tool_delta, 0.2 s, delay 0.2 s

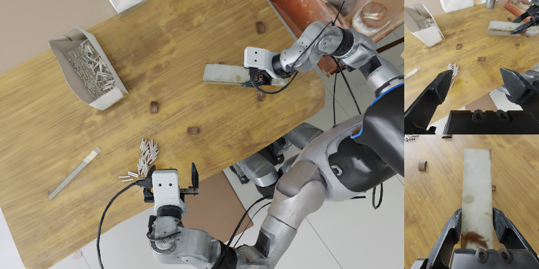R 112 688 272, -64 77 5, 7 0 100, 46. L -71 597 15, -1 60 80, 100 -2 3, 82. Camera 742, -1 99 15, 100 1 0

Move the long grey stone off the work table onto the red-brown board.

R509517474500507499454
